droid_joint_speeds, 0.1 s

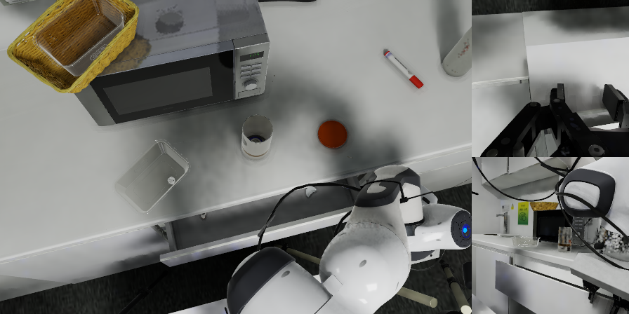R joints -14 10 -47 -139 43 135 -95, 278 -383 -71, 30 20 -93, -2 98 21, 46. Camera 140 -8 1050, 31 -7 -95, -22 -97 0

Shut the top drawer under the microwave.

[-0.12, 0.08, 0.16, 0.07, 0.42, -0.05, -0.24, 0.47]
